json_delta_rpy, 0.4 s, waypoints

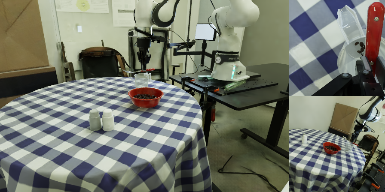R 455 -141 122, 0 0 -100, -5 100 0, 14. Camera 851 763 347, -38 -85 -37, -91 41 0

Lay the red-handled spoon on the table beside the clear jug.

{"arm": {"position": {"x": -0.2, "y": -116.4, "z": -0.4}, "rotation": {"roll": -0.3, "pitch": 0.0, "yaw": -1.7}, "grip": 0.00}}
